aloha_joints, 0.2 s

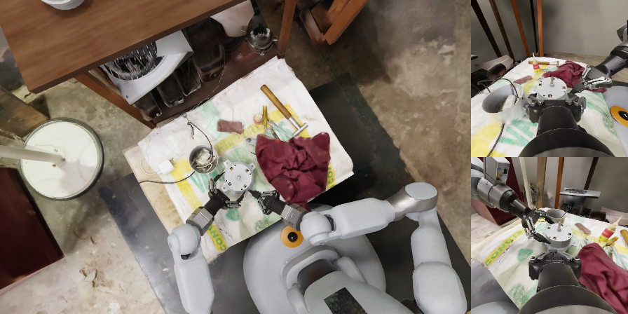R joints -34 55 -40 118 71 -34 51, 453 51 46, 65 40 -64, 52 -85 0, 0. L joints 42 -51 -5 -90 -13 25 62, 515 80 58, 24 -79 -57, -96 -29 0, 102. Camera 541 62 1244, 4 -2 -100, -51 -86 0
[0.735, -0.894, -0.095, -1.567, -0.235, 0.431, 1.090, 1.00, -0.591, 0.966, -0.693, 2.061, 1.234, -0.593, 0.891, 0.00]

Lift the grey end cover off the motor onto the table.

[0.721, -0.914, -0.082, -1.562, -0.224, 0.446, 1.080, 0.96, -0.528, 0.950, -0.775, 2.045, 1.262, -0.528, 0.897, 0.00]
